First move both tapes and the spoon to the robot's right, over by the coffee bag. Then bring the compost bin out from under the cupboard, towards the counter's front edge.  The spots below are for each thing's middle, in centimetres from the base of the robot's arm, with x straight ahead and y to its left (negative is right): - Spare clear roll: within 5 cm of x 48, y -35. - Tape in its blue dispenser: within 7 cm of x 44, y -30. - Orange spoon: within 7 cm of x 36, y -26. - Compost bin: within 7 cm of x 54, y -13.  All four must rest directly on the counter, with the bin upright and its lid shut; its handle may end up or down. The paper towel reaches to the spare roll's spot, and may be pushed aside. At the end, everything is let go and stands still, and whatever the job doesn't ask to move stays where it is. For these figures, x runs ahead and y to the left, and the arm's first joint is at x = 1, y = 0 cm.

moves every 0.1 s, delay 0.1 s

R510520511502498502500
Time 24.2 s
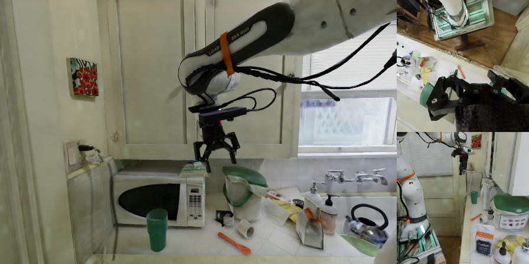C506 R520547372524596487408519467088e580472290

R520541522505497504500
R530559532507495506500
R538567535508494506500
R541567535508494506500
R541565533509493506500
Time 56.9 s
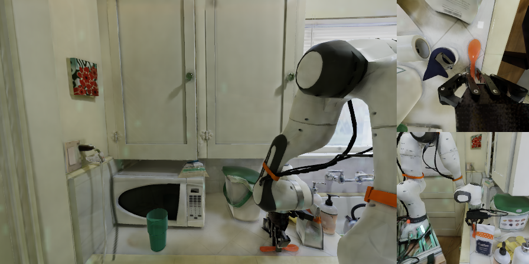C506 R579637396500600501503501400032e579479329

R496473500499500500506
R492448501
R484443505506506494500
R477446508514511489500
R468455508520515483500
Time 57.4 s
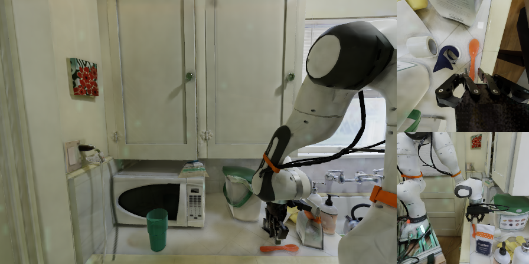C506 R576624400504600505499505400038e579475320

R460463506523517480500
R456466510527519479500e485495471
R455464515530521477500e482498479
R459460521532523475500e480500488
R461456528535524473500e478502499
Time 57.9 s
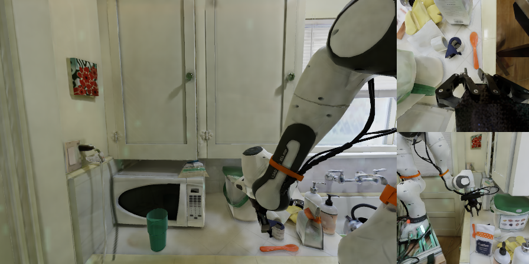C506 R563615399526594524486528405038e575473308

R461451537539521476500e480503504
R460450542543517481500
R461452544545510489500
R464459542543505495500
R471465541540501498500
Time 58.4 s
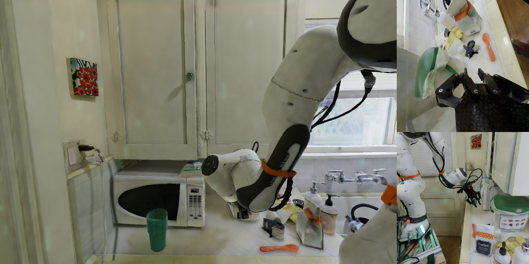C506 R551597409552564556482573434038e570473306

R475468541538500500500
R475470541537499500500
R475472540537498500500
R474476537535498501500
R474480534532497501500
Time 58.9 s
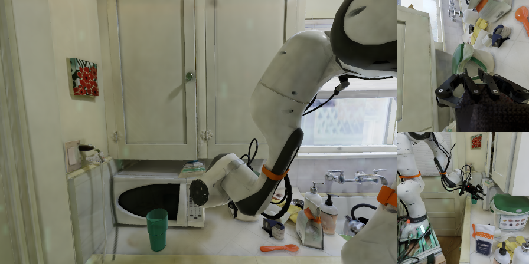C506 R547582421553528580485596476038e567474311

R478491526522498502500
R482500519512498502500
R486505513505499502500
R488504511503498502500
R488503509502498501500
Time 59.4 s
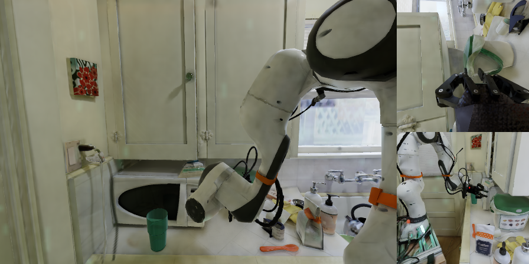C506 R544579425553514584485599492038e565477319

R489503508
R491505507
R494505505
R498504503
R500502502
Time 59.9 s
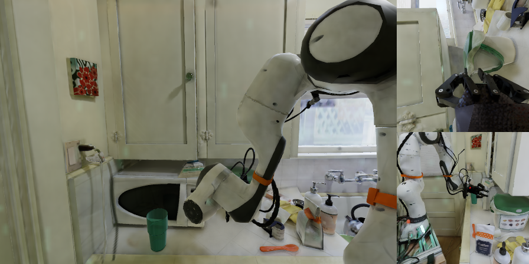C506 R541580427551513585485599494038e565478322

hold
R502498500
R502498499
R501498499
R501498499
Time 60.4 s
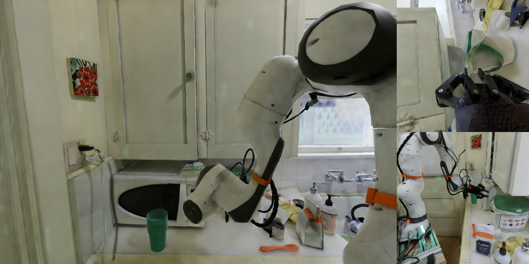C506 R541580427551514585484599494038e565478323

R501498499
R501498499
R501498499
R501498499
R501498499
R501498499
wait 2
R501501498
R500501499
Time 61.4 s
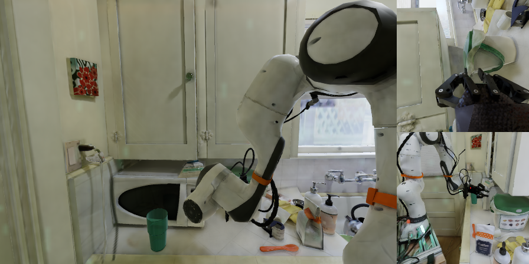C506 R541580427551513585485599494038e565478322

hold
hold
hold
R507503516500503501512
R515506532500505501512
R519507538500505501509
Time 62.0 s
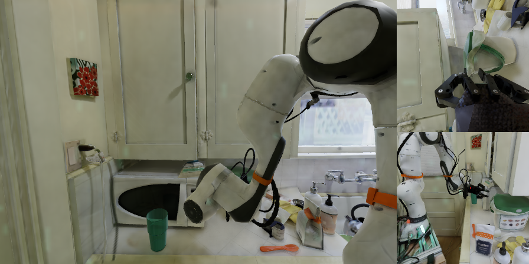C506 R543579429552512584485599495050e565478323

R518511540499504500500
R513514533498503500500
R508514526
R502512518
R499510512
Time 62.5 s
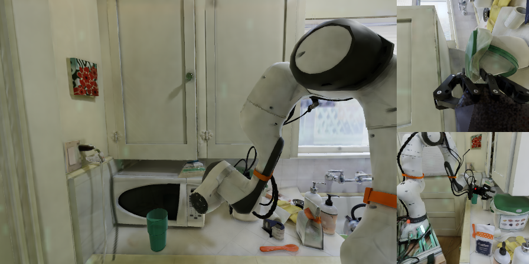C506 R549580438555512583485599496050e567480328

R498509509
R498508508
R498508508
R498508508
R498507507
R499506505
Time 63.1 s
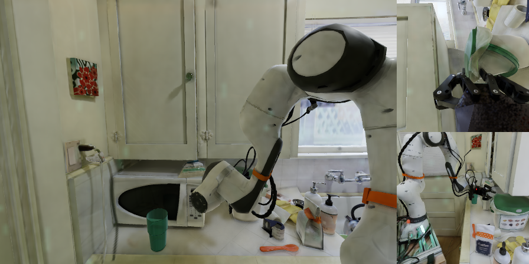C506 R549581440555513582484599495050e567481330

R498503503
hold
R498498499
R499497498
R500498498
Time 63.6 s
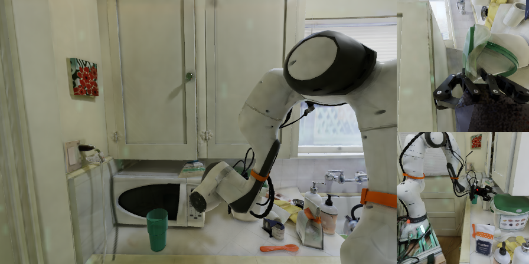C506 R548583441555514582484599494050e566482332

R501498498
R502498498
R502498498
R502498498
R502498498
R501498498
R501498498
R501498498
R501498498
R501498498
R501498498
R501499498
hold
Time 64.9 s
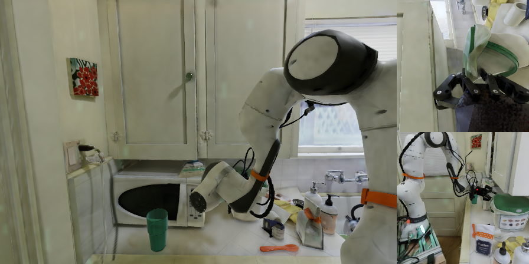C506 R548582441555513582484599495050e566481332

hold
hold
hold
hold
R500500500500500501460
R500500500500500501460
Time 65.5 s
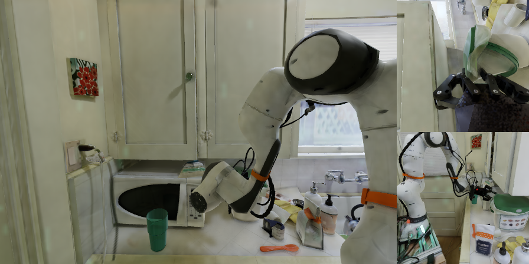C506 R549582440555513582485599495047e566481331

R500500500500500501460
R500501500500500501463
R500501500500500501472
R500501500500500501481
R500501500500500501488
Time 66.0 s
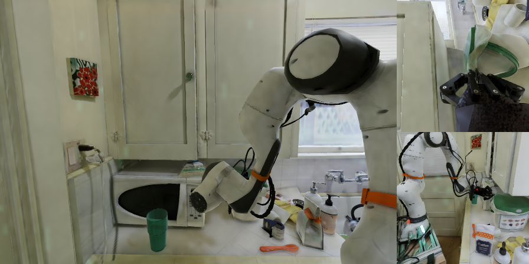C506 R549582440555513582485599495013e566481331

R500501500500500501488
R500501500500500501488
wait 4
R495499496
R490497492
R480497484
R470497477
R465497470
R463497467
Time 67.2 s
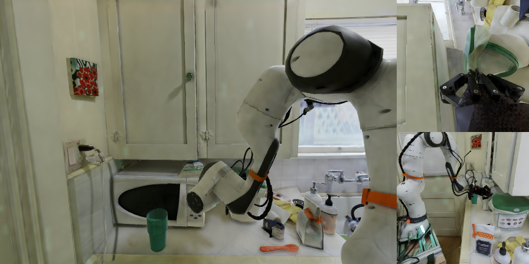C506 R543582436555515582483598494013e565481330

R466497465
R469497465
R473497463
R476496462
R479496461
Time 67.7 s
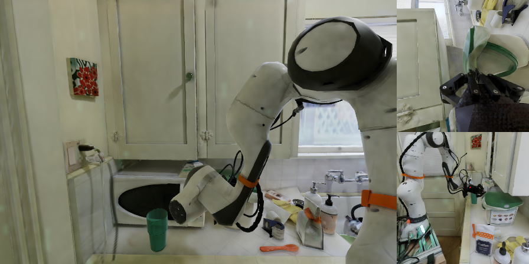C506 R532582423555515582483598493013e561481327

R481496459
R484497462
R488497466
R492499474
R495501481
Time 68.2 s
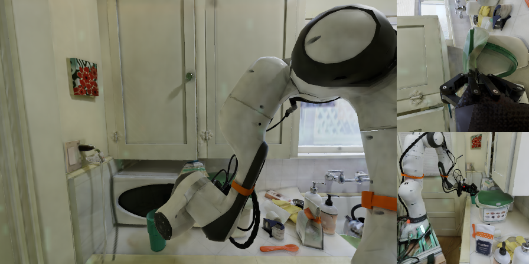C506 R525582411554515583483598493013e559480324

R498501488
R500501492
R500501494
R500501494
R500501494
R500501494
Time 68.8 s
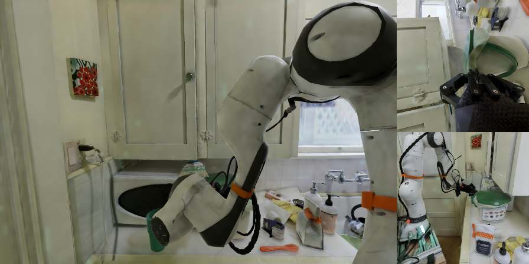C506 R525582409554514583483598494013e558480323

R500501495
R500501497
hold
hold
R500502501
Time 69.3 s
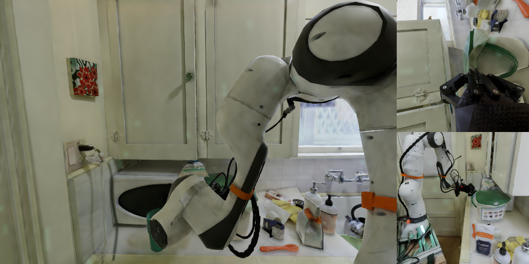C506 R525582407555513582484599495013e558480323

R500502502
R499502502
R499502502499500500538
R499502502499500500538
R499502501499500500536
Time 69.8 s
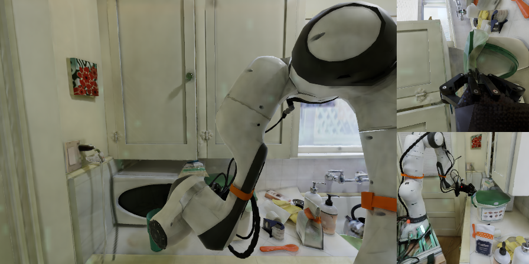C506 R525582407555513582483598495023e557480324

R498499502500500499527
R494496495500500499519
R489494488500500499511
R482492477
R477490469
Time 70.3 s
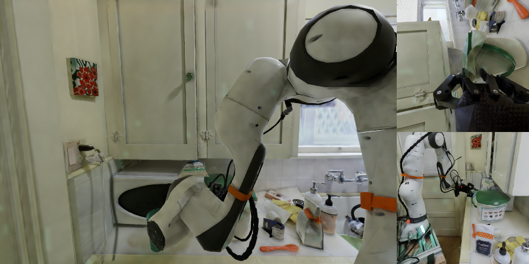C506 R523583405556514582483598495050e557481324

R478489469
R481490473
R489493484
R495495493
R499496499
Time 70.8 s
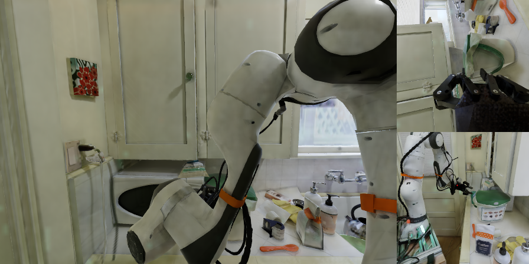C506 R516580395555514582483598495050e555481321

R500497500
R500497500
R500498500
R499498500
hold
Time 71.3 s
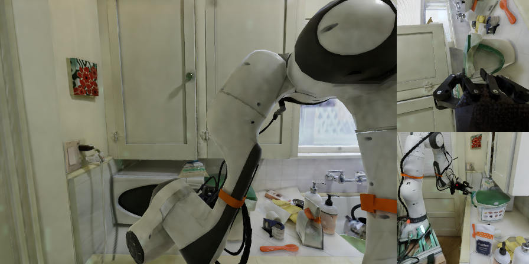C506 R517580395556513582484599495050e554481321

hold
hold
hold
hold
hold
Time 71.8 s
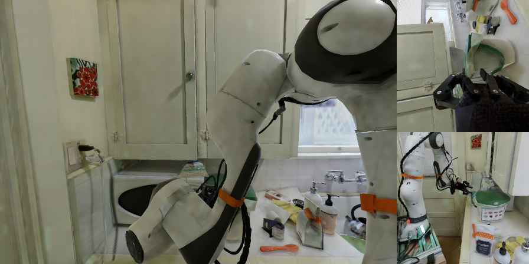C506 R516580395556513582484599495050e554481321

hold
hold
hold
hold
hold
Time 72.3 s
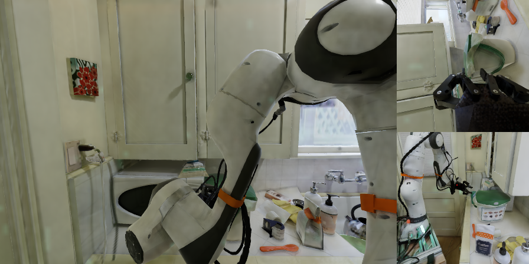C506 R516580395555513582484599495050e554481321

hold
hold
hold
hold
hold
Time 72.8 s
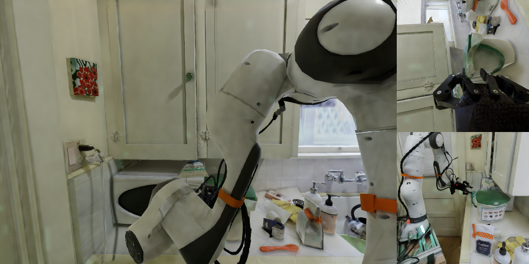C506 R516580395555513582484599495050e554481321

done
